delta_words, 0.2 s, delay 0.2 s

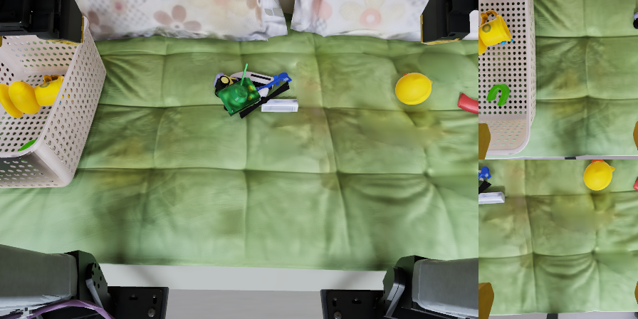R 285 239 341, 2 88 48, 100 0 -5, 93. L -269 250 362, 2 89 46, 100 -2 -1, 93. Camera 547, -1 83 56, 100 1 0

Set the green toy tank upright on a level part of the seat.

R left 27 down 19 away 11 tipnear 1 cw 4 tipleft 4 close 14
